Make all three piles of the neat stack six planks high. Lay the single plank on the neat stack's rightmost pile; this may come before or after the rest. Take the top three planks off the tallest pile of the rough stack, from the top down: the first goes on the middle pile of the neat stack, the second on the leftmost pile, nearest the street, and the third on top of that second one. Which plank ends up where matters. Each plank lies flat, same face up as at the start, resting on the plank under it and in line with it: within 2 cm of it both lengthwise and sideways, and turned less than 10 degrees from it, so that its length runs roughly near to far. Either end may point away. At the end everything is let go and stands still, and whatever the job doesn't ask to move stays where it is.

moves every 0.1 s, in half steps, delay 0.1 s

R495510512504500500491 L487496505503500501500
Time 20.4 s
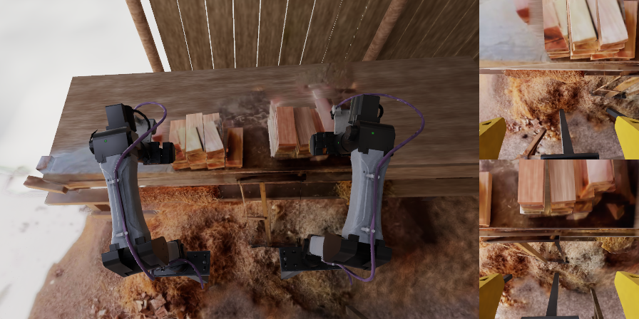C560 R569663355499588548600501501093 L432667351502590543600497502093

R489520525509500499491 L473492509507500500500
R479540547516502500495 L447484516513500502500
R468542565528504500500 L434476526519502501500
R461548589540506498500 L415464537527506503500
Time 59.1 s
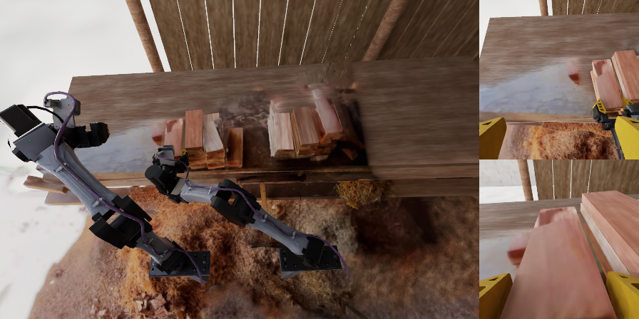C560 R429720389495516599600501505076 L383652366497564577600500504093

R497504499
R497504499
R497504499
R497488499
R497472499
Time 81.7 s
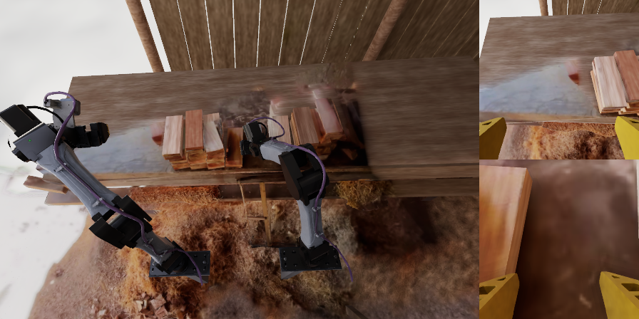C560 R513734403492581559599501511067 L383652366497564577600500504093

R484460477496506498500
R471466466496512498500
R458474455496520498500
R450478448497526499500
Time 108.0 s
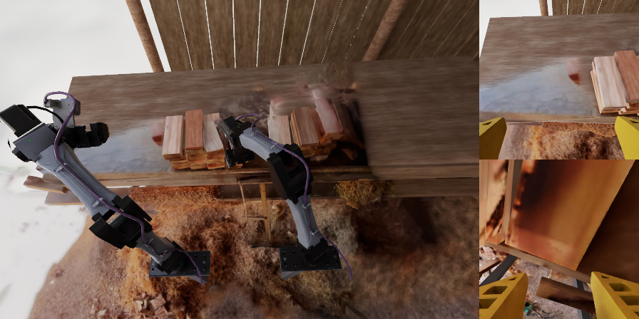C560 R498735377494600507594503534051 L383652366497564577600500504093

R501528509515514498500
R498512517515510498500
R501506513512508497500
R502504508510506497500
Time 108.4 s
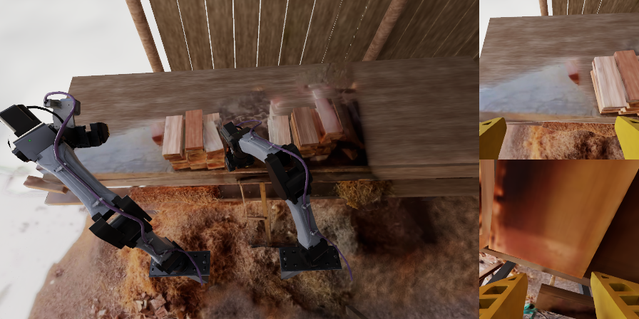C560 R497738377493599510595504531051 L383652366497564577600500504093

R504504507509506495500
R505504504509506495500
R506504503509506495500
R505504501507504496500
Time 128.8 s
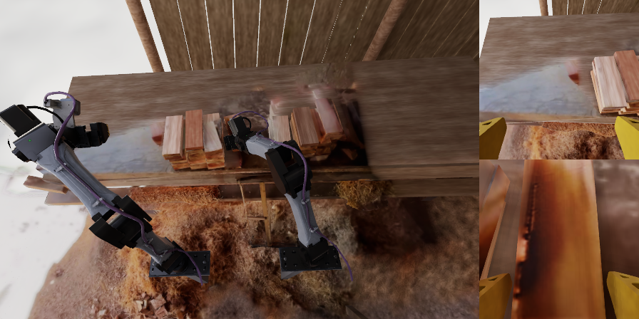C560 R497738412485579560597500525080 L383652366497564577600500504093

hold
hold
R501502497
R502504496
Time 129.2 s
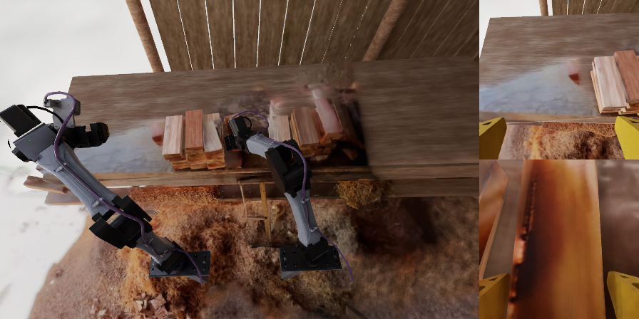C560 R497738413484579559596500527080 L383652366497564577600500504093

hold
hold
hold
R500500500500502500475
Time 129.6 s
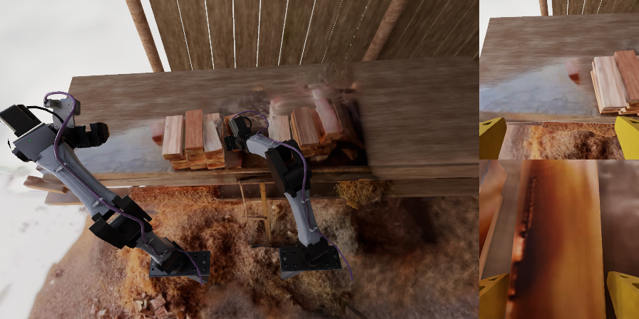C560 R497738412484580558596500527080 L383652366497564577600500504093

R500500500500502500475
R500500500500502500487
R500500500500502500487
R502500499500502500487
R501484497
R502468496
R505434493
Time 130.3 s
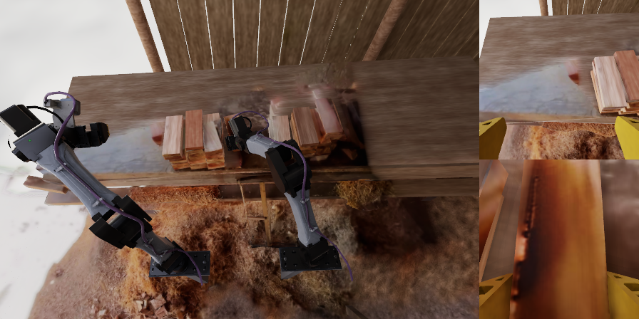C560 R497738412484580558596500527069 L383652366497564577600500504093

R508402491
R511362487
R513324486506502503490
R503294489511502507490
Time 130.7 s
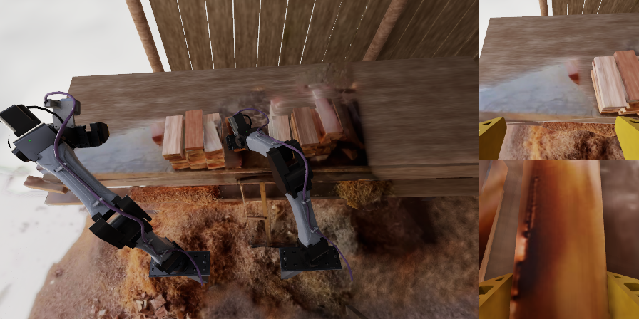C560 R499733409487585552596498527069 L383652366497564577600500504093

R492276493517502509490
R453300479518506511490
R423340459514510508490
R396392440510516506490
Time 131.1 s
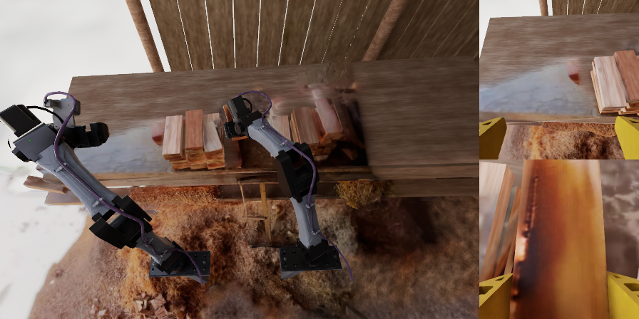C560 R494709409486582555597500525069 L383652366497564577600500504093

R381426433506518503490
R407470450506520503490
R440514472506524499490
R483538491504522495490
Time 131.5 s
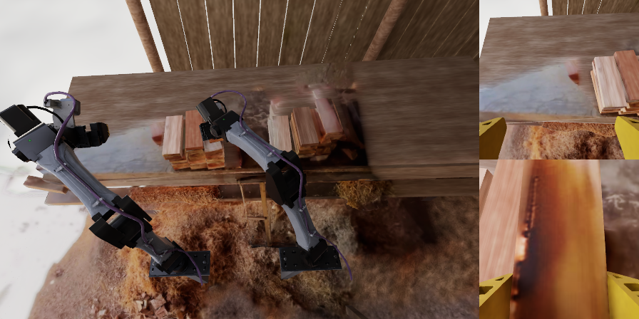C560 R472703397483582555597502526069 L383652366497564577600500504093

R509532511507520496490
R514506517512516500490
R512490516513512502490
R512488514512512500490
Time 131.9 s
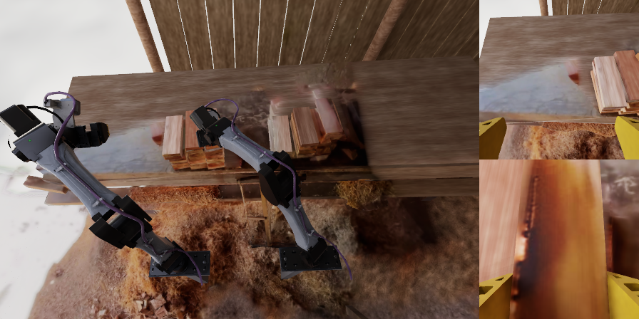C560 R472708397487583554598501522070 L383652366497564577600500504093

R513486511512510500490
R513486511512510500490
R513486511512510500490
R507474512511508503490
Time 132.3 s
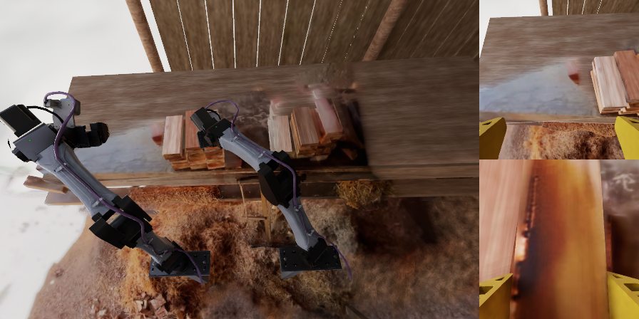C560 R474711396490584554598499520069 L383652366497564577600500504093

R499462514513506506490
R496462514511502507490
R496466509508502507490
R496470505507500505490
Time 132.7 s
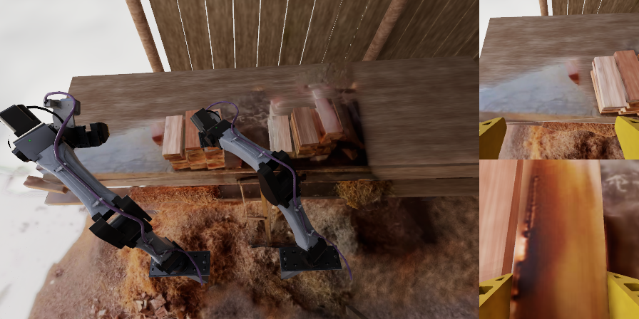C560 R474711398491582557599499517069 L383652366497564577600500504093

R498472501505500504490
R498476501
R497486499
R497496499
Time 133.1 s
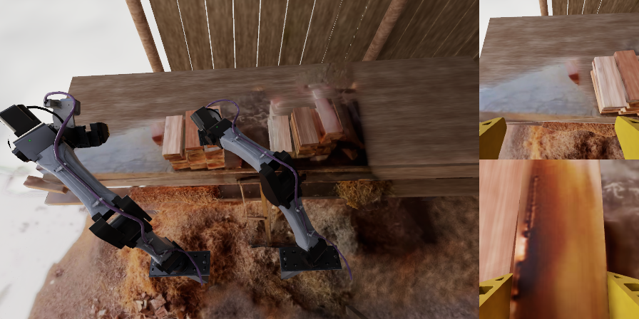C560 R474707398490580559599500517069 L383652366497564577600500504093

hold
hold
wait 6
R500504500
R499506498
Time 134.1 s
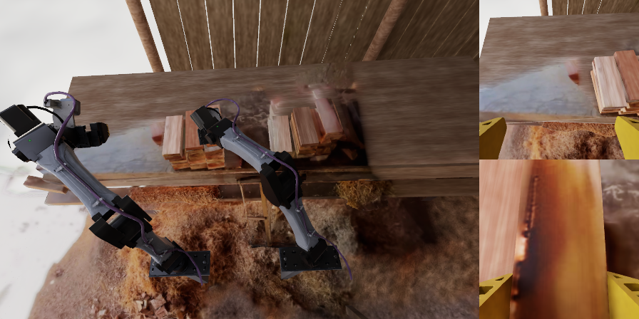C560 R474706398490580560599500517069 L383652366497564577600500504093

R501508497
R499508498
R501510497
R501512497
R501522497
R502532496499498498490
R502544496
R502556496
R502552499
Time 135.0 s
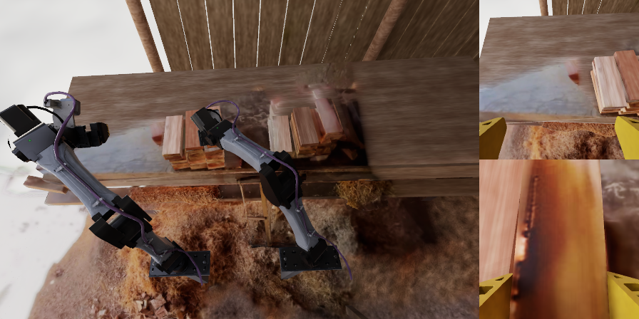C560 R474710398490580559599500517069 L383652366497564577600500504093

R498546501
R498538501
R500532500
R500526500
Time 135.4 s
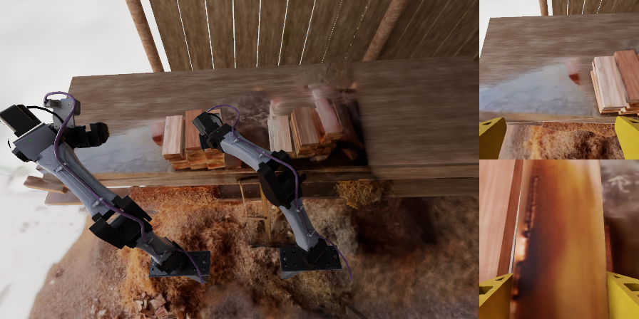C560 R474713398490580559599500517069 L383652366497564577600500504093

R502524499
R502524496
R504526495
R504526495
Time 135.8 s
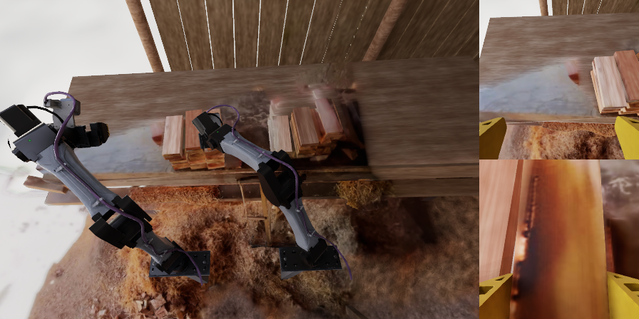C560 R474714398489579560599501517069 L383652366497564577600500504093

R504522495
R502514499
R502514496
R504514495
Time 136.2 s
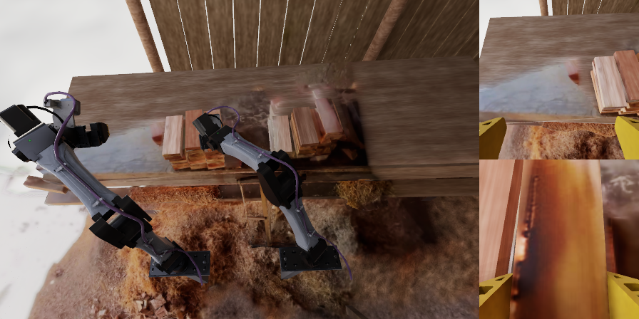C560 R473714398489579560599501517069 L383652366497564577600500504093

R504514495
R504510495496498498514
R504506495496498498507
R504492495498498497500
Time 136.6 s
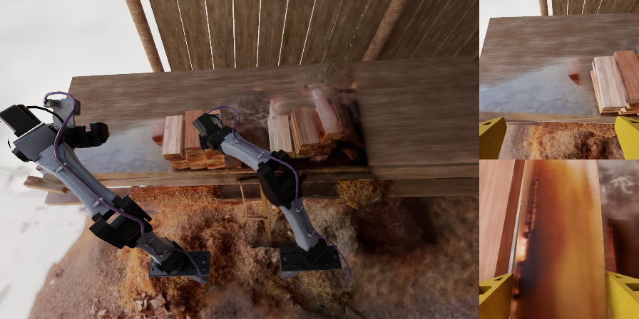C560 R473714399488578561599502517079 L383652366497564577600500504093

R505480493498498497500
R504452491503498498500
R506422490508498498500
R498384473514498501500
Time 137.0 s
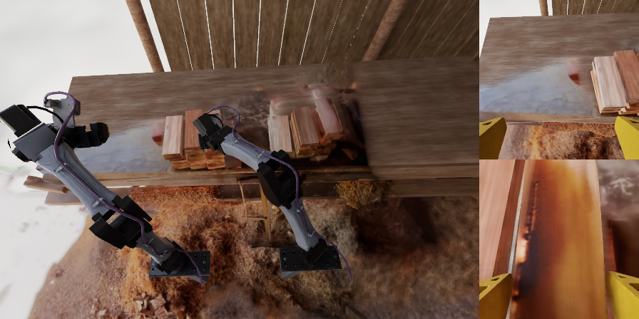C560 R474714399488578561599501517076 L383652366497564577600500504093

R492352458522500501500
R477348432524500502500
R467360411524500502500
R471398409519502501500
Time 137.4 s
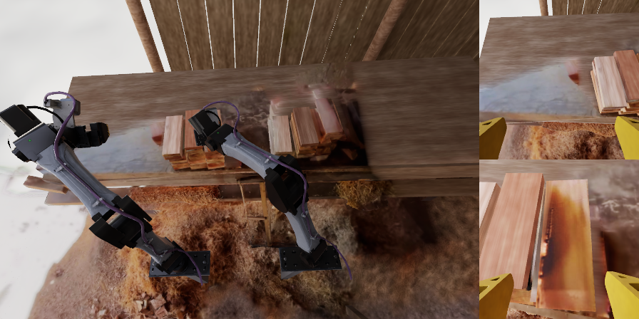C560 R469694392484569571598502520076 L383652366497564577600500504093

R484430419511506498500
R503464441504510495500
R512482456501510495500
R518488471499510494500
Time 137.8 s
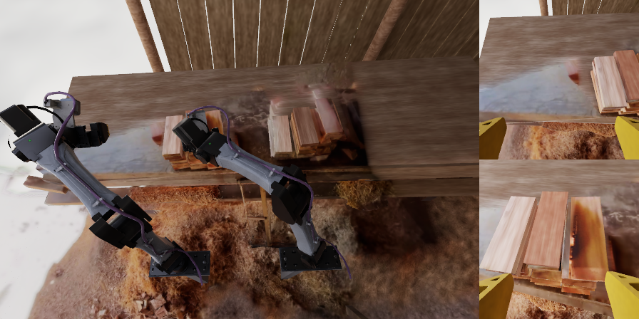C560 R463685382483563575598502521076 L383652366497564577600500504093

R522488478498508497500
R520486482498506497500
R518486483498504497500
R516486484
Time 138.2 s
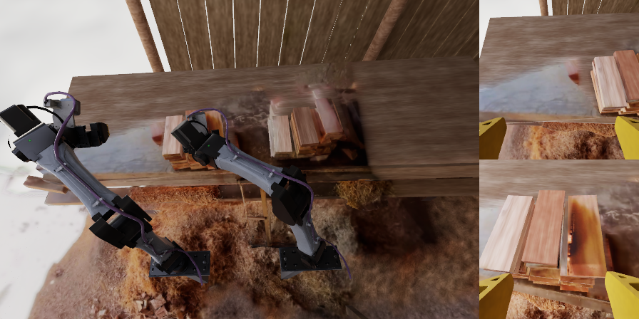C560 R464685382484563576598501519076 L383652366497564577600500504093

R516488484
R513490486
R508492491
R506498494
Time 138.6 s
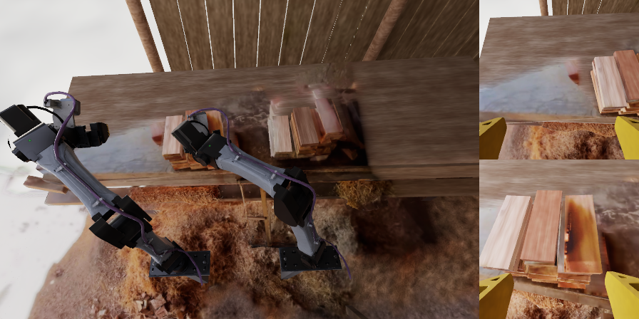C560 R466684380486564576598500518076 L383652366497564577600500504093

hold
hold
R497498502
R497496502
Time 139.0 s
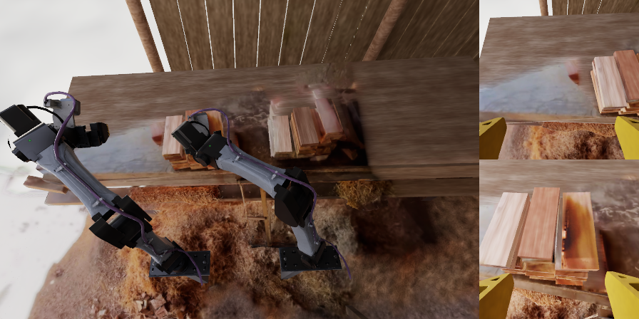C560 R466684379487565575598500518076 L383652366497564577600500504093

R497496502
R497496502
R497496502
R497496502
R497496502
R497496502
R497496502
R497496502
R497498502
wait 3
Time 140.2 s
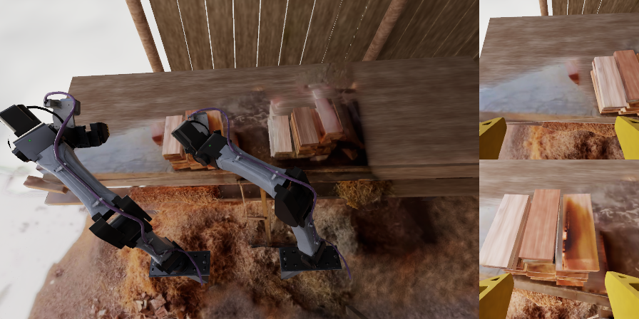C560 R466683380486564575598500518076 L383652366497564577600500504093

hold
hold
hold
hold
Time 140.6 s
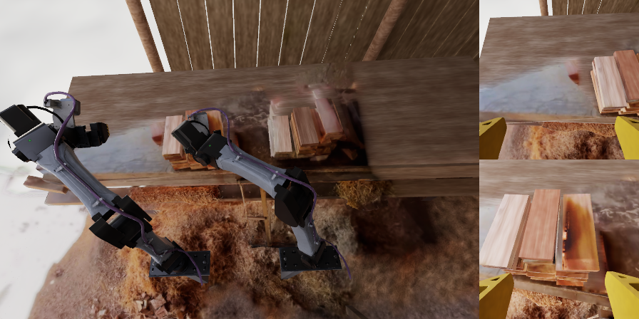C560 R466683380486564575598500518076 L383652366497564577600500504093

hold
hold
hold
hold
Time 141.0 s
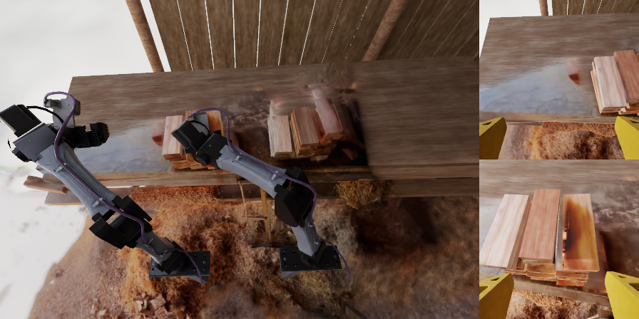C560 R466683380486564575598500518076 L383652366497564577600500504093

hold
hold
hold
hold
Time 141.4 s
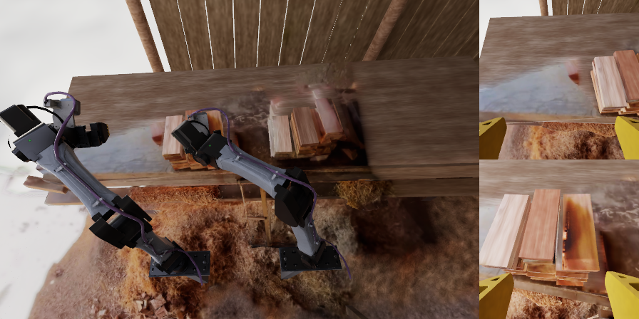C560 R466683380486564575598500518076 L383652366497564577600500504093

done
